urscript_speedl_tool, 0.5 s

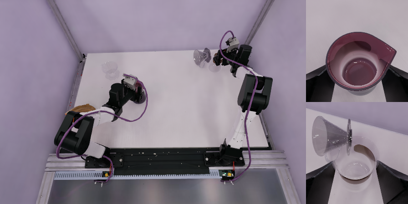R 386 815 767, -31 31 90, 95 0 33, 69. L -117 827 543, 51 28 81, 85 -1 -53, 70. Camera 939, -3 87 48, 100 4 0

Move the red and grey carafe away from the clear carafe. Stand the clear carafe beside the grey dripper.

speedl(in_tool([0.006, 0.003, 0.010, -0.01, 0.03, -0.02]), a=5) # right
rq_move(160) # right
speedl(in_tool([-0.001, 0.000, 0.000, -0.01, 0.01, 0.01]), a=5) # left
rq_move(166) # left
